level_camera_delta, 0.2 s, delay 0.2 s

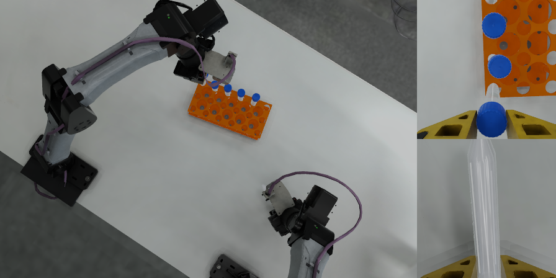R 203 945 -113, -11 99 13, 84 2 54, 15. L -12 827 246, 27 96 -13, -37 -2 -93, 20. Camera 971, 0 100 9, 100 0 0

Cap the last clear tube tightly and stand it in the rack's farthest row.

R502479501501501499491 L500484501503500496488
